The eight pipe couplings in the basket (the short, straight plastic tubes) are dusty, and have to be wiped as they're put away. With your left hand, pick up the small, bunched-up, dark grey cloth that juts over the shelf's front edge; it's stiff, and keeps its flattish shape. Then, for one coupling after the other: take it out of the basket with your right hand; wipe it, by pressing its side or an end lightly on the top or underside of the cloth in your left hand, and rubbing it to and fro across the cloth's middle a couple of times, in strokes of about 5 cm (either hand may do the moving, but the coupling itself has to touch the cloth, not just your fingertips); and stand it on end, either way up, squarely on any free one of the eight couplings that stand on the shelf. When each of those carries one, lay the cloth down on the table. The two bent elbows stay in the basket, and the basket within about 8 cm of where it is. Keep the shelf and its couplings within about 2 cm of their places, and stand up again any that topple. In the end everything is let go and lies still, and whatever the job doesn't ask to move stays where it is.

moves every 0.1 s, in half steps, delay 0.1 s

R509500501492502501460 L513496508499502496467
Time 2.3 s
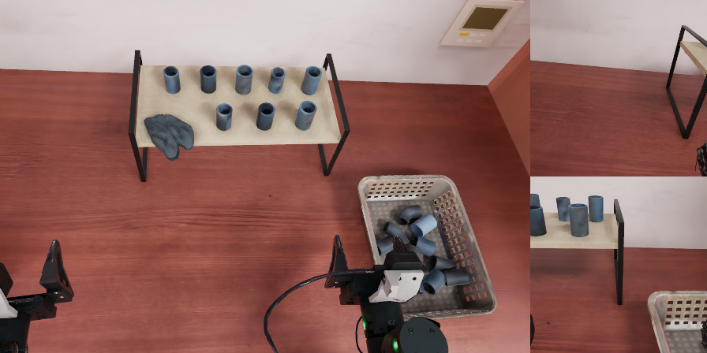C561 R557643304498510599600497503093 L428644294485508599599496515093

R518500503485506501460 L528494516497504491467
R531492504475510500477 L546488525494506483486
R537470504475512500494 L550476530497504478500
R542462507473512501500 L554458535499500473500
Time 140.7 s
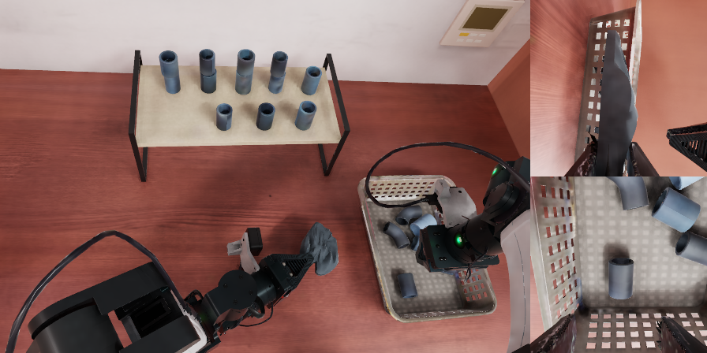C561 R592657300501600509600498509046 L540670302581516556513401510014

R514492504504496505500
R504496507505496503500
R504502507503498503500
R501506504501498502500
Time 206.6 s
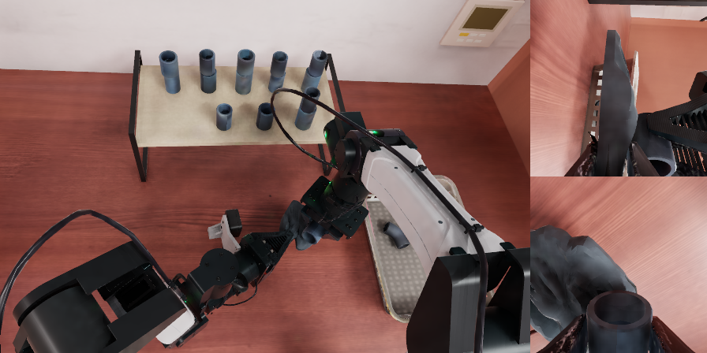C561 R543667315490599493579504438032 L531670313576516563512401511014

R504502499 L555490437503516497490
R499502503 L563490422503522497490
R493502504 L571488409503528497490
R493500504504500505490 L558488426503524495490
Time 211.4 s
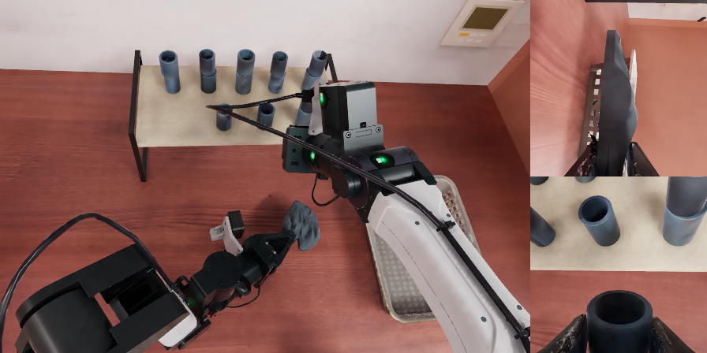C561 R527635343478572566598515516032 L532670313575516564512401510014

R492478509520488485490
R494480506517490488490
R494478508518492490490
R492478509518492490490
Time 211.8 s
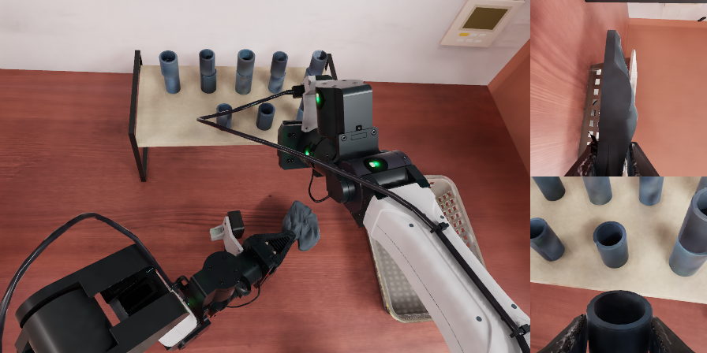C561 R525632346476566571597509524032 L532670313575516564512401510014

R492482507518492490490
R494484508518492490490
R494486506516492491490
R495486504514494491490
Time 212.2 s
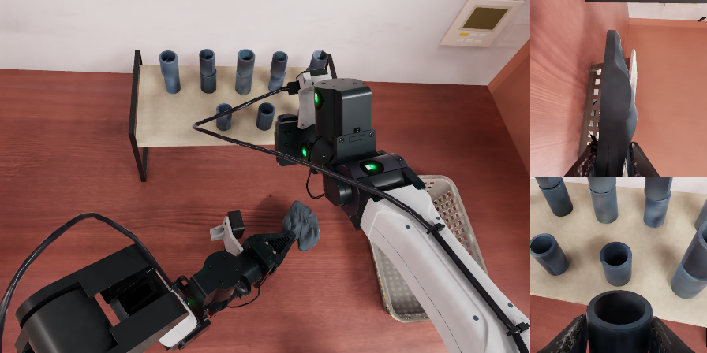C561 R523630348475561575596505528032 L532670313575516564512401510014

R496488501510496492490
R499492498506498494490
R499492498505498496490
R499492498505500496490
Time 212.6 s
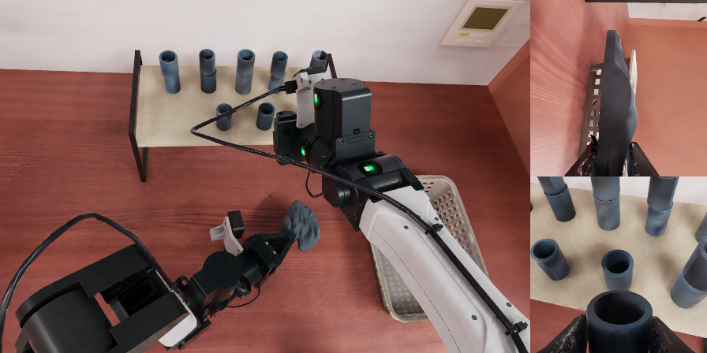C561 R523630349474559576595502530032 L532670313575516564512401510014

R499492498505500496490
R499492498505500496490
R501494497
R503494497
R501492497
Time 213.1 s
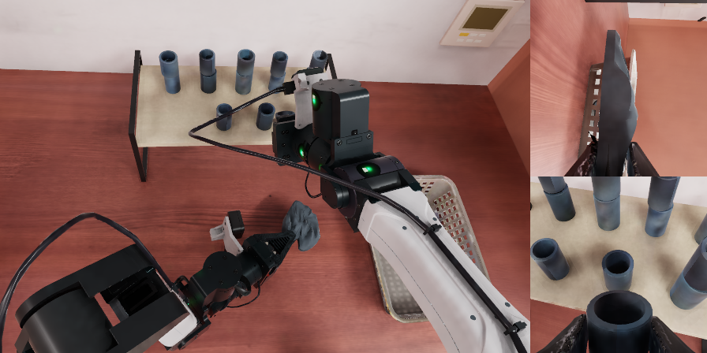C561 R523630349475559577595500530032 L532670313575516564512401510014

R501492497
R499494498
hold
hold
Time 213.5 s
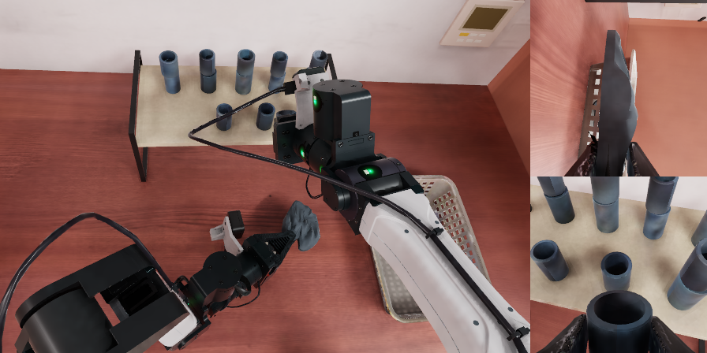C561 R523629348475558578595500530032 L532670313575516564512401510014

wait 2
R497498509509500503490
R493498517519500506490
R489502525528502508490
R487506530532504508490
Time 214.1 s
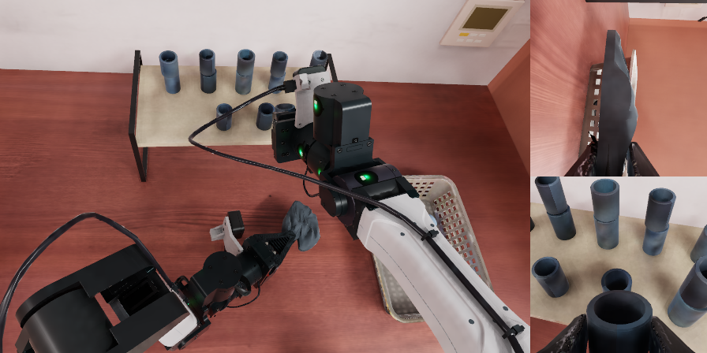C561 R521627352473546585595500530032 L532670313575516564512401510014

R488508534535506509490
R489520535534506508490
R490538539530506507490
R489550542527506504490
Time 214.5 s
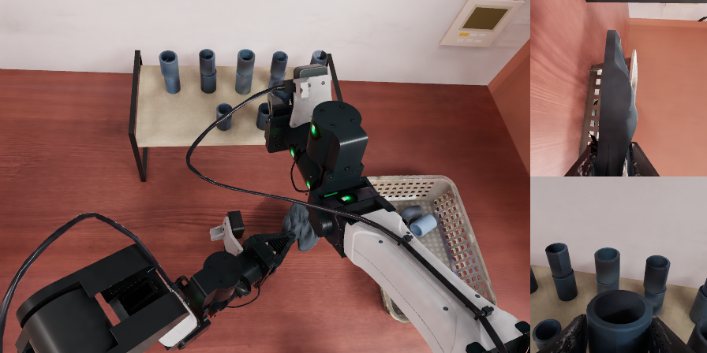C561 R519621357472519594596500528032 L532670313575516564512401510014

R487548542527506504490
R485544543527506506490
R491558530513506502490
R496572520497504497490
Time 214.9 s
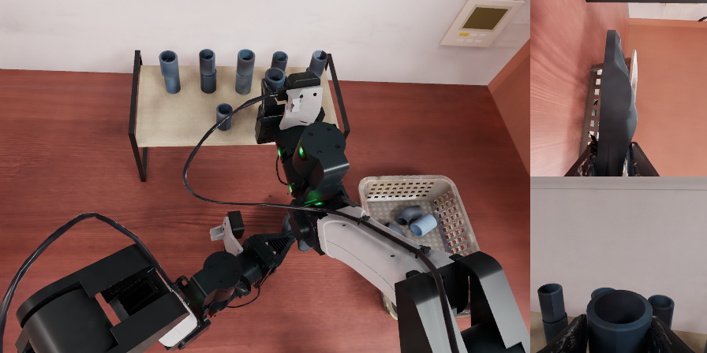C561 R516621363474494596597500526032 L532670313575516564512401510014

R500568513492502494490
R499554511492502496490
R499552509492502496490
R501552508492500496490
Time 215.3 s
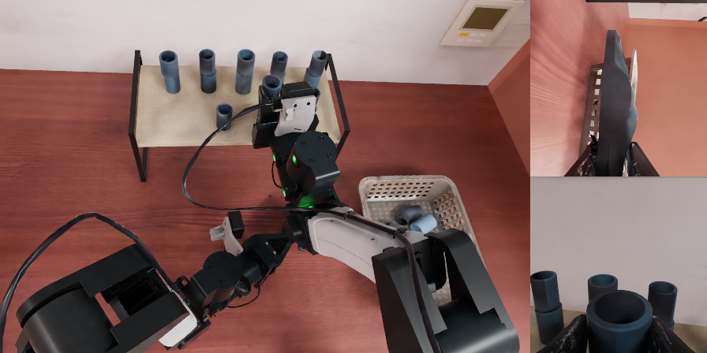C561 R516627364475493597597499525032 L532670313575516564512401510014

R498552507492500496490
R498552507492500496490
R499548509492500496490
R498542507493500498490
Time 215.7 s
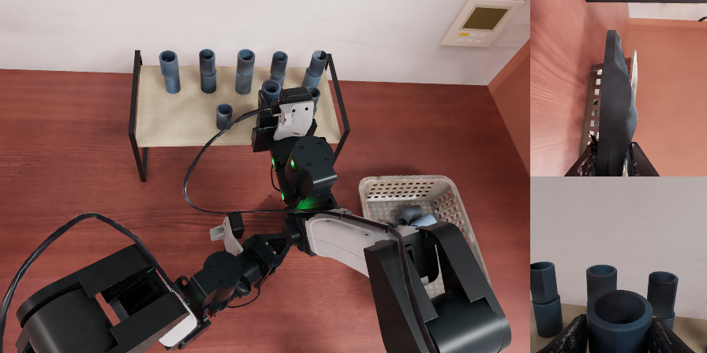C561 R516630364476493597597499524032 L532670313575516564512401510014

R498536507493500498490
R500534506493500498490
R500534506493500498490
R498534507493500498490
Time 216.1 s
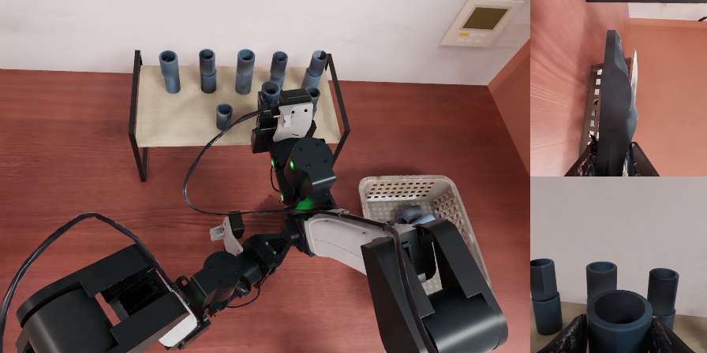C561 R516631364475494597597499524032 L532670313575516564512401510014

R499528504493500498490
R501514504
R501506502
R501504502
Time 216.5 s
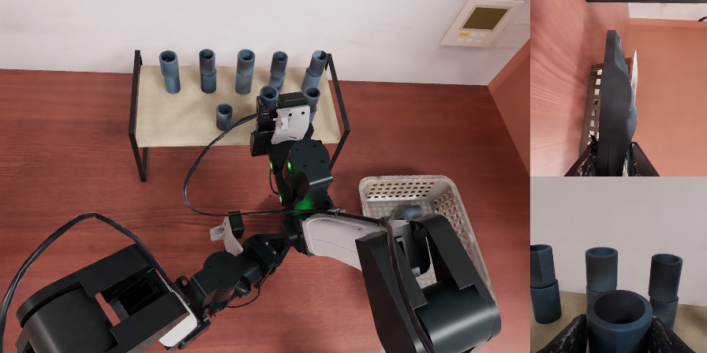C561 R516634365475496597597499525033 L532670313575516564512401510014

hold
hold
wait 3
R501504502
R501510502
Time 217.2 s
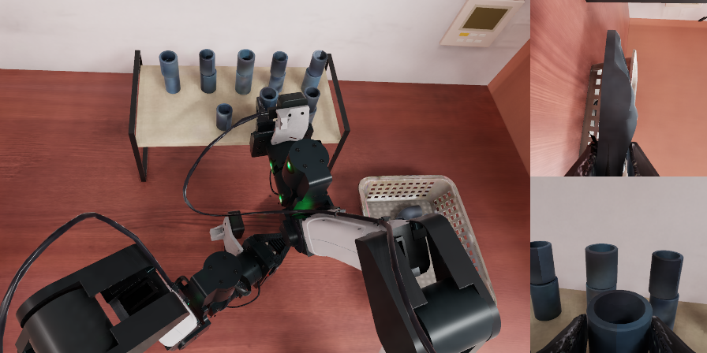C561 R516635365475497597597498525033 L532670313575516564512401510014

R500510500
hold
R501502497502500499514
R499502498502500499514
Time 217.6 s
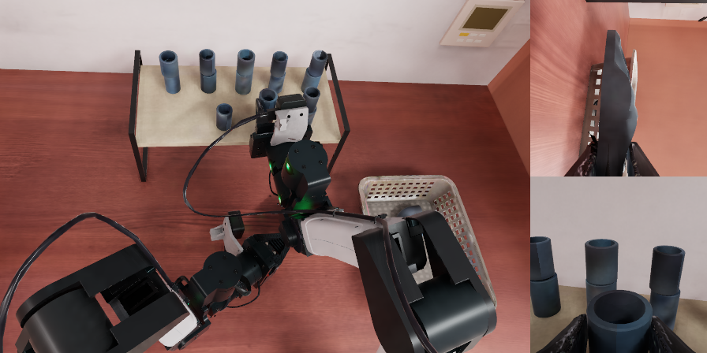C561 R516636365475497597597498525033 L532670313575516564512401510014

R501502497500500500512
hold
hold
hold
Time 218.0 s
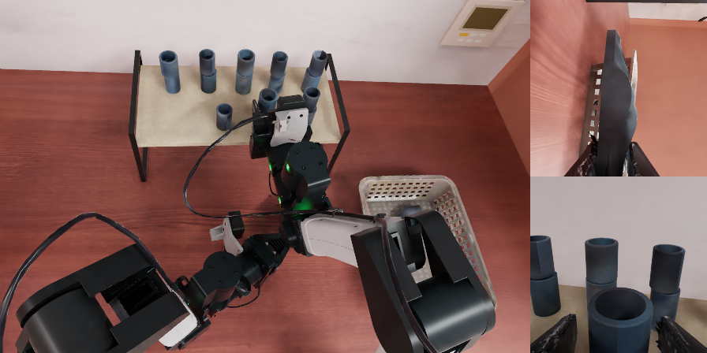C561 R516637365475497597597498525045 L532670313575516564512401510014

R499456503509500503500
R499412503519500506500
R506412481510502505500
R515416457501506504500
R538420443493512504500
R555440437485518505500
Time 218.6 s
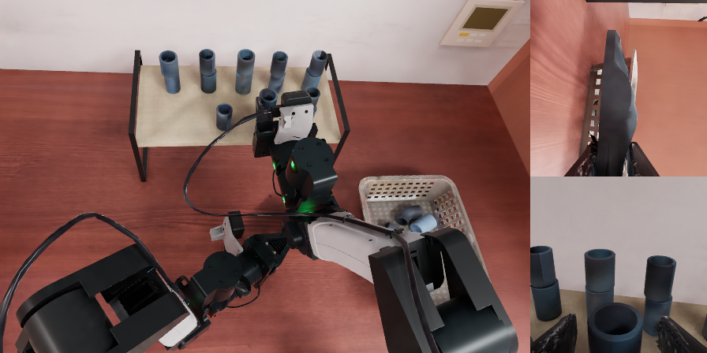C561 R518630360477502597597498523045 L532670313575516564512401510014

R550454454487518506500
R561462463488520508500
R576482468481522506500
R573486473484520508500
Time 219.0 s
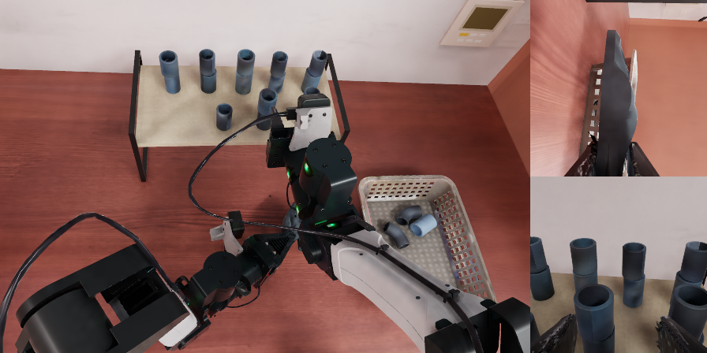C561 R524629353484514598599499517045 L532670313575516564512401510014

R583480477486522509500
R585486476482522510500
R575482479486520509500
R571480480489520512500
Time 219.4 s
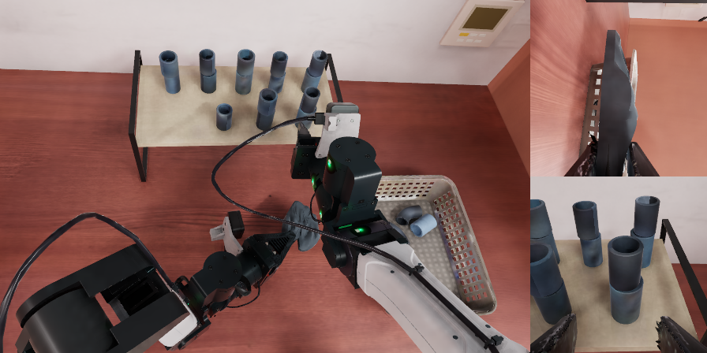C561 R539633348496532595600501504045 L532670313575516564512401510014

R571484480485520513500
R566480484487518513500
R568470488492520513500
R570464489492520515500
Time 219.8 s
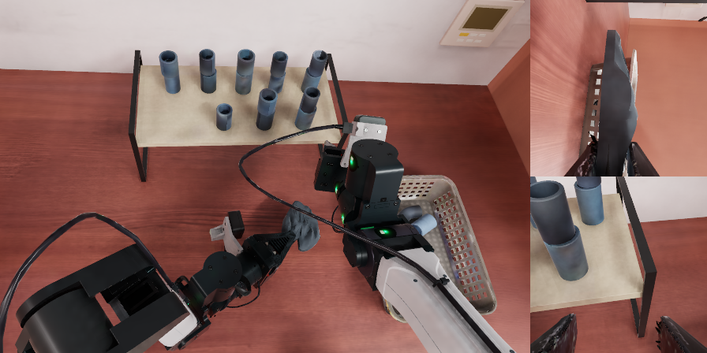C561 R550639344505546589600502493045 L532670313575516564512401510014

R560462491494518515500
R563464492495518516500
R566468489493520517500
R559466493497518516500
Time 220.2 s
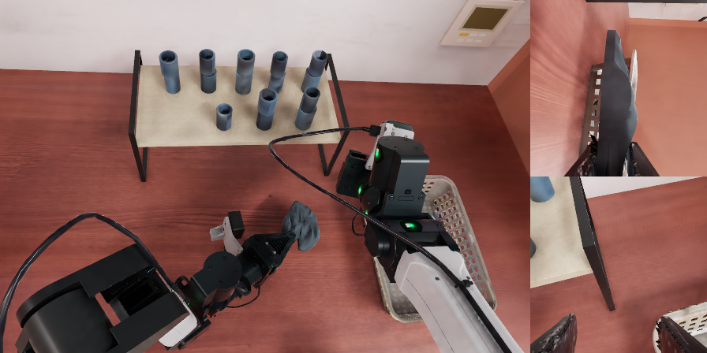C561 R563643340513559579598505479045 L532670313575516564512401510014

R557466494496520518500
R563472492492522520500
R555474494495518516500
R558482496493520517500
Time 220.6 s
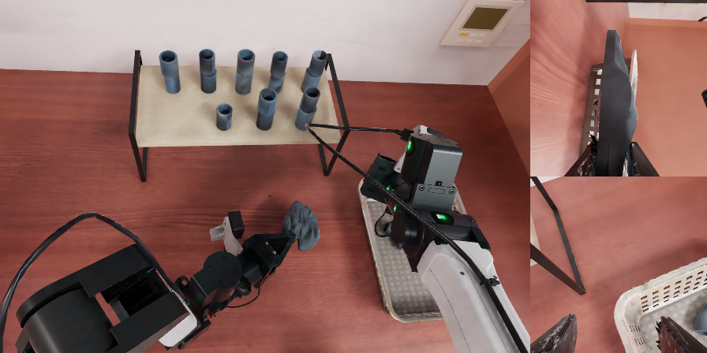C561 R572644336518567572594509468045 L532670313575516564512401510014

R565492491487522519500
R556488498493518517500
R558488497493520517500
R563492492490522520500
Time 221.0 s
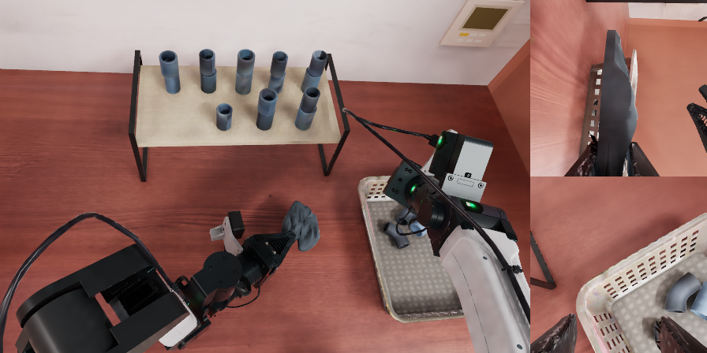C561 R582647333520576562589512456045 L532670313575516564512401510014

R554488497495520516500
R556488498495520516500
R563492494490522520500
R556488498495520516500
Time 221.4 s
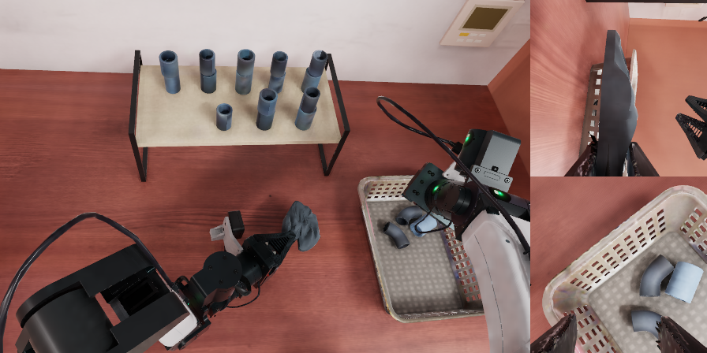C561 R591650329519584551582515445045 L532670313575516564512401510014

R558492497495522516500
R563494494492524520500
R556490498497522516500
R554492499497520516500
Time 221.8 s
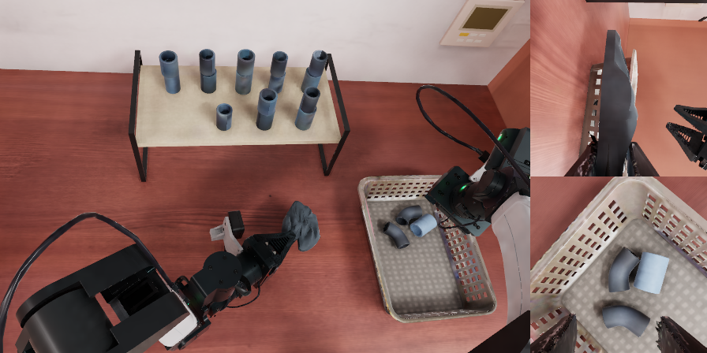C561 R601653326517590540573516433045 L532670313575516564512401510014

R547490497497520516500
R554490499497520516500
R540490501499516511500
R522494509501510508500
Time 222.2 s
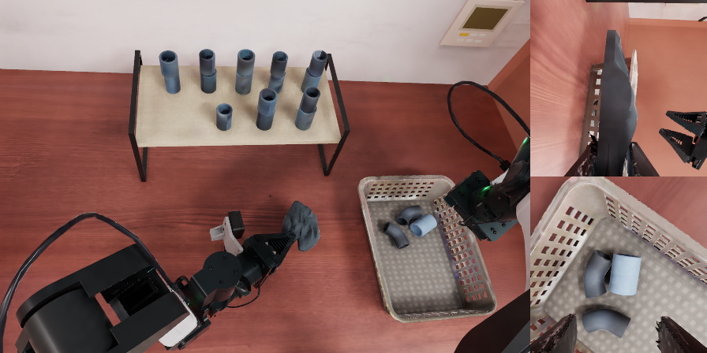C561 R609655324513594532564517425045 L532670313575516564512401510014

R508498512503504508500
R506502511501504508500
R506502511501502508500
R506500511503504508500
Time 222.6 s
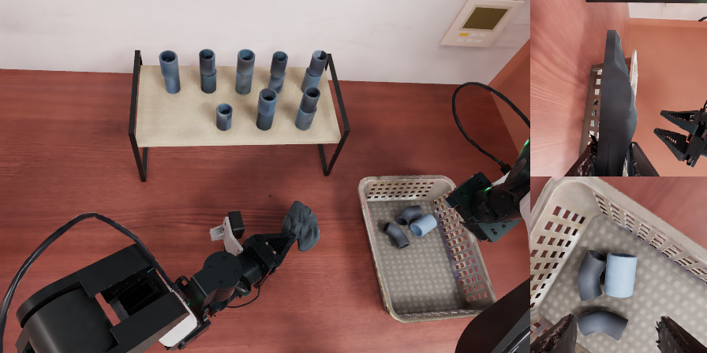C561 R609659324509595529562517423045 L532670313575516564512401510014

R508498510504504507500
R506498511502504506500
R506498511502502506500
R508494510
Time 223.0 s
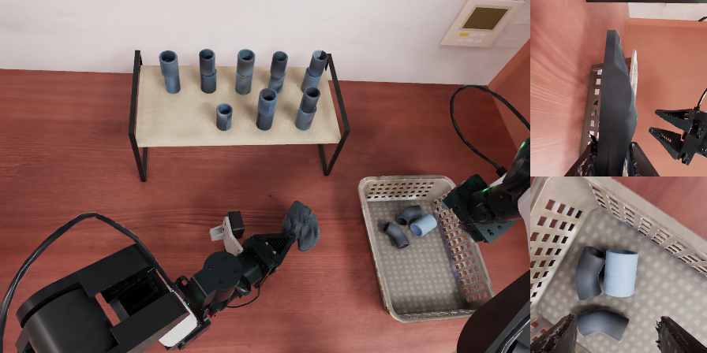C561 R609661324506596527561518423045 L532670313575516564512401510014

R508486510505502503500
R509480509506502500500
R509480509506504500500
R509480509506504500500
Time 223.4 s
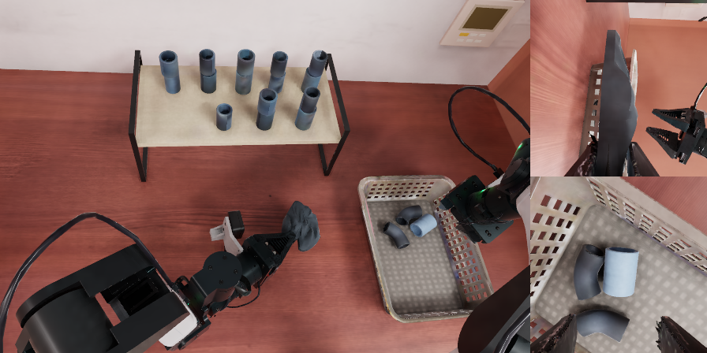C561 R609662324505596527561518423045 L532670313575516564512401510014

R509484508
R506490504
R503494501
R500498500
